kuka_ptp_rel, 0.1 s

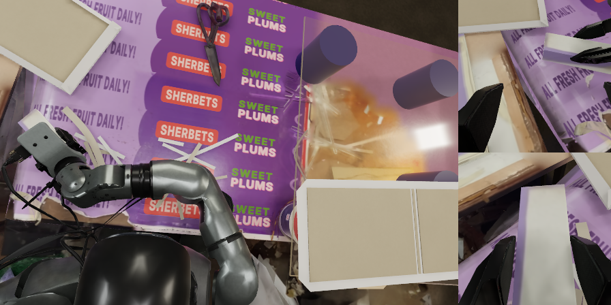R joints -99 11 71 18 107 21 -54, 237 234 78, 54 62 -56, 74 -67 -3, 42. L joints 46 71 92 -5 -42 45 -84, 164 345 171, 70 -41 -59, -49 -87 2, 82. Camera 149 9 717, 16 -23 -96, 9 -97 25

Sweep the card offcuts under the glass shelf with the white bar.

R: PTP_REL {A1 0.70, A2 1.92, A3 0.63, A4 3.20, A5 -0.85, A6 -0.58, A7 0.94}
R: GRIP(0.0)
